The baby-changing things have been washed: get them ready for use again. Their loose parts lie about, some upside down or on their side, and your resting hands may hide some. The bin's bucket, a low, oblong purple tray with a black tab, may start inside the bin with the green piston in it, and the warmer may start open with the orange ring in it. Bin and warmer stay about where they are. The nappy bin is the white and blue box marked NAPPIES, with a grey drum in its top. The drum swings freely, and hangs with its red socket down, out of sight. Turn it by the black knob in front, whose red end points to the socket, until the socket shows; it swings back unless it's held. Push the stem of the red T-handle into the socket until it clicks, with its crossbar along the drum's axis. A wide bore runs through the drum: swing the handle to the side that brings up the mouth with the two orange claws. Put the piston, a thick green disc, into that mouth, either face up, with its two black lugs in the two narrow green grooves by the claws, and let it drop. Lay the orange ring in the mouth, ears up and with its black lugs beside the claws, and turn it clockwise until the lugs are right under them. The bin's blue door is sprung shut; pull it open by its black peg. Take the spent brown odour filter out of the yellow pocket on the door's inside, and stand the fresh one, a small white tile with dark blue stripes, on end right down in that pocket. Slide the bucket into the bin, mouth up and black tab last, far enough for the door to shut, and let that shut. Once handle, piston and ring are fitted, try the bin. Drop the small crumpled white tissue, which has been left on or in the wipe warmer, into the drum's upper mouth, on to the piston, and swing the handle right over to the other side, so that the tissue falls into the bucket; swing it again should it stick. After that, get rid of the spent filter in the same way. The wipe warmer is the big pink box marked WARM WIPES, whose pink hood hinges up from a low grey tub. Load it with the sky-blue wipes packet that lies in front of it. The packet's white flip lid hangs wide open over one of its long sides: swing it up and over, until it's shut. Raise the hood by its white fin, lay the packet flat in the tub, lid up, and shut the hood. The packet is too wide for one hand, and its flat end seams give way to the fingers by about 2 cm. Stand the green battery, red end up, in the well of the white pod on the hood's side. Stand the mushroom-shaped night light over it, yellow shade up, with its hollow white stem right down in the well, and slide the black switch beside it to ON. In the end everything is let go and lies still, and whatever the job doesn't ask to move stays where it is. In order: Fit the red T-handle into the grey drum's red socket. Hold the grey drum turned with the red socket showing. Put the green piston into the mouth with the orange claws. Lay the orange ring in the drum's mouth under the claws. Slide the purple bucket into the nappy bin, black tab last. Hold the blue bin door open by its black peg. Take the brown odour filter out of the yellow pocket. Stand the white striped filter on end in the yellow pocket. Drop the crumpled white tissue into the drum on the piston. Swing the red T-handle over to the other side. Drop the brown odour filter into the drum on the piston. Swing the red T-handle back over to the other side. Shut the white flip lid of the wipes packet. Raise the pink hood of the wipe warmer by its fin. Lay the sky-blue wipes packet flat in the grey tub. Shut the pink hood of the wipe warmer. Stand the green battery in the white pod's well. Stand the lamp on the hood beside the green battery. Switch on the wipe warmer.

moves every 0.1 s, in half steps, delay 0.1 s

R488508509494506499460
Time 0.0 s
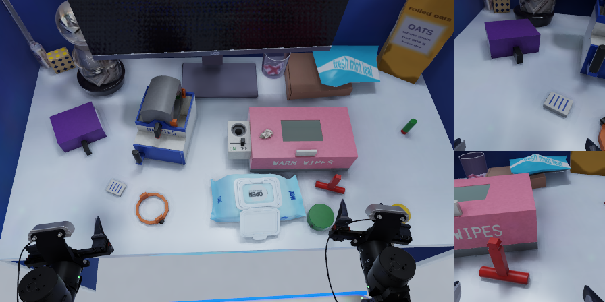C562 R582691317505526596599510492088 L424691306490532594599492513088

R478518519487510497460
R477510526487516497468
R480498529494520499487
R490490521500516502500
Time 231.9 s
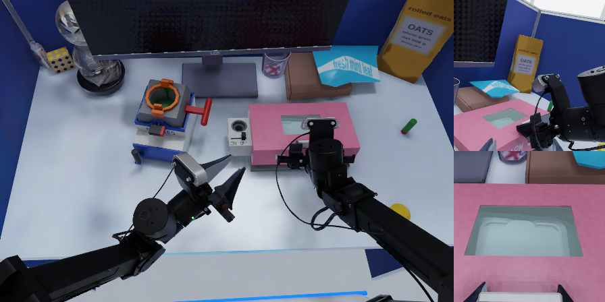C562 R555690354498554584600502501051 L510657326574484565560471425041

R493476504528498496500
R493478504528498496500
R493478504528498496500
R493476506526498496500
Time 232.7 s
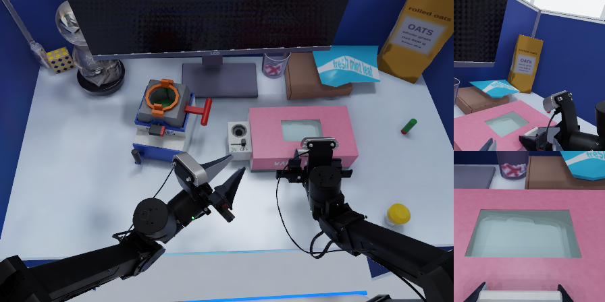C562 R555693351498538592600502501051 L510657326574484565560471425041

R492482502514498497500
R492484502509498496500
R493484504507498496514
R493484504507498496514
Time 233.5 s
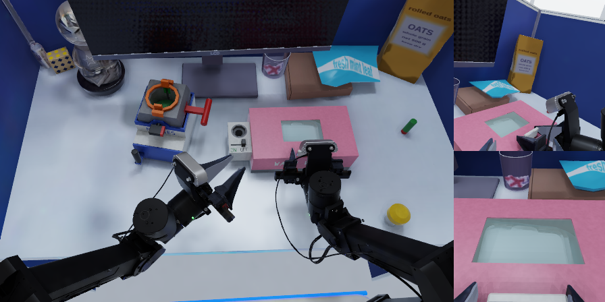C562 R554691351497532595600502502064 L510657326574484565560471425041

hold
hold
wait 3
R501480469
R502458438
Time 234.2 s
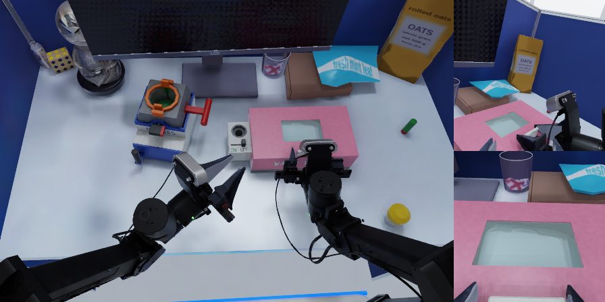C562 R554690351498531595600501502064 L510657326574484565560471425041

R531464456496502499500
R561488490491502498500
R560504503489500496500
R553502509491496498500
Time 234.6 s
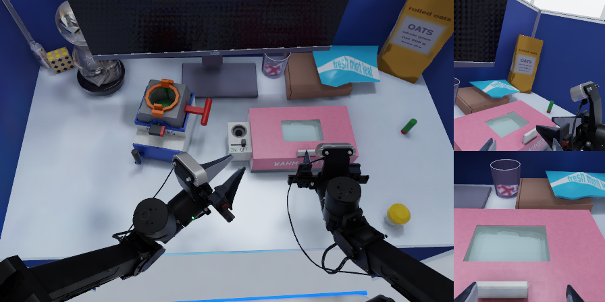C562 R561683345500531595600501500064 L510657326574484565560471425041

R557504518492494500500
R565500524494496499500
R540498516496494499500
R533506511494494499478
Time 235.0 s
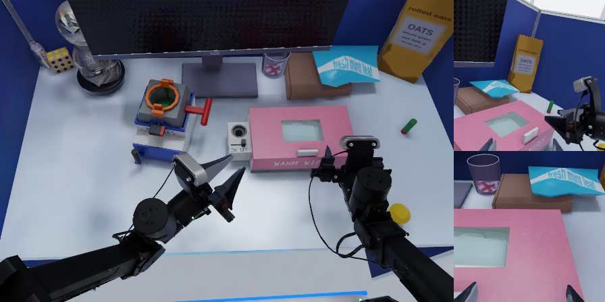C562 R574683349500535594600501499064 L510657326574484565560471425041

R537512510492494500478
R554516514494496499488
R561518517494496501500
R553514517
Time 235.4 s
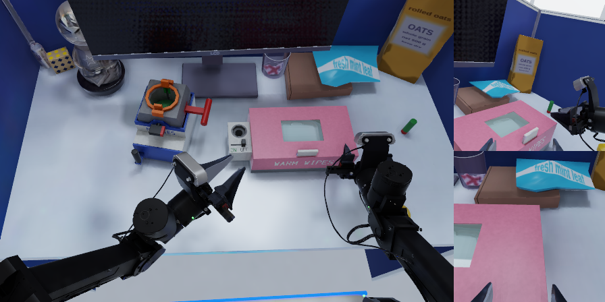C562 R584686351500539592600500500043 L510657326574484565560471425041

R553510519
R558510520500494500500
R564512520
R544506515
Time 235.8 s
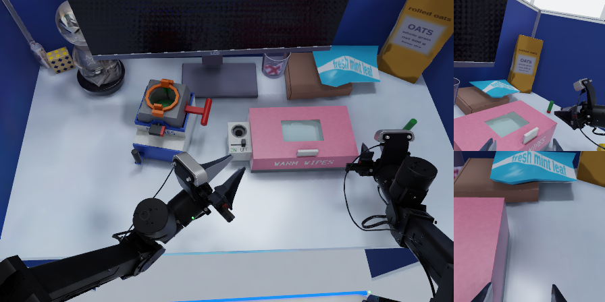C562 R596690354500541591600501500043 L510657326574484565560471425041

R542508515
R553508519
R566512522500496500500
R544508515
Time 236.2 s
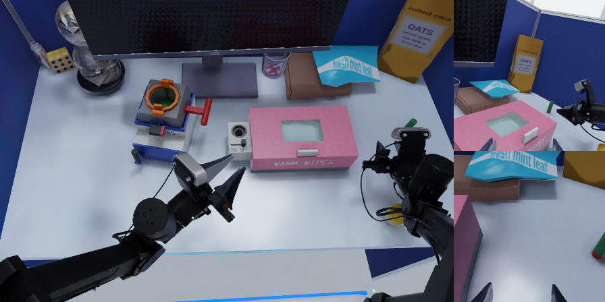C562 R608693357500541591600501500043 L510657326574484565560471425041

R544508515
R553512517
R564514518500496500500
R542508513
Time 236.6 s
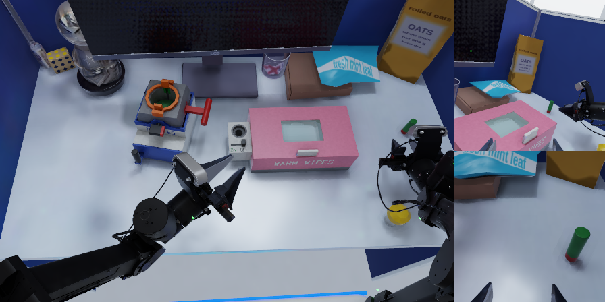C562 R619695360499542591600501500043 L510657326574484565560471425041

R531506511
R527510510
R528512508
R522508505497496503500
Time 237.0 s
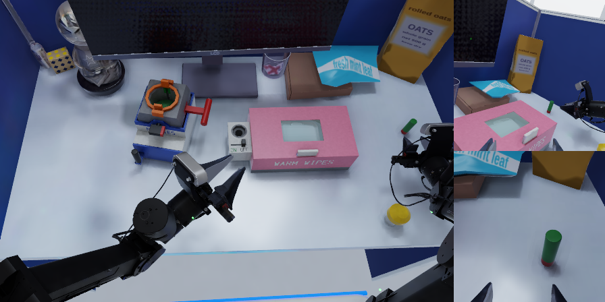C562 R627697363499541591600500501043 L510657326574484565560471425041

R515506505
R511506504
R509508502
R509504502
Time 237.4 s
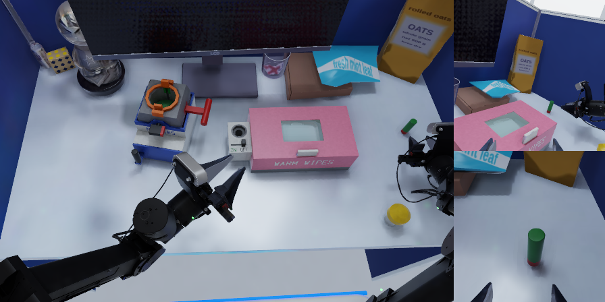C562 R631698364499542591600500501043 L510657326574484565560471425041

R509502504
R509504504
R502504502
hold
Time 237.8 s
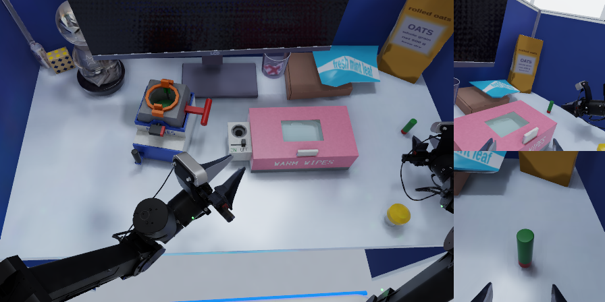C562 R634699365499542591600500501043 L510657326574484565560471425041

R494500499
R494500499
R494500499
hold
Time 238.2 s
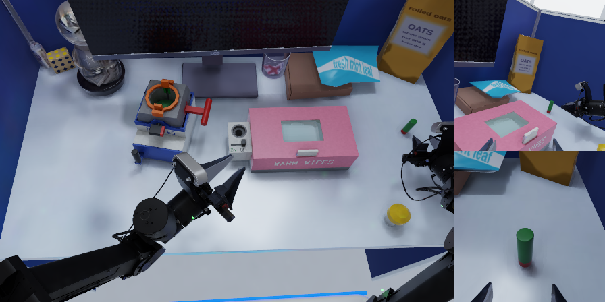C562 R634699365498543590600501502043 L510657326574484565560471425041

hold
hold
hold
R499510525
R500518545
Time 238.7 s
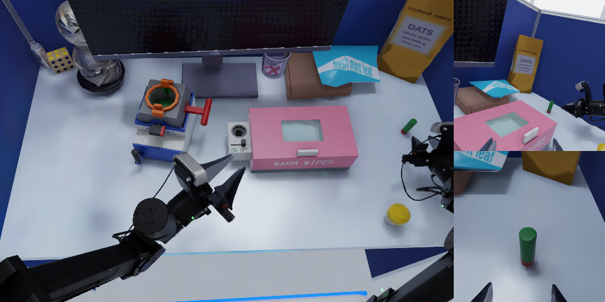C562 R634699365497543590600501503043 L510657326574484565560471425041

R497518542
R500512535
R506508534
R505510532
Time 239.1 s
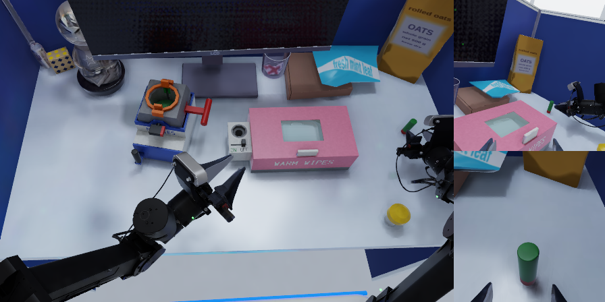C562 R633703372496543590600501504043 L510657326574484565560471425041

R502510526
R502506520
R503502514
R503502514
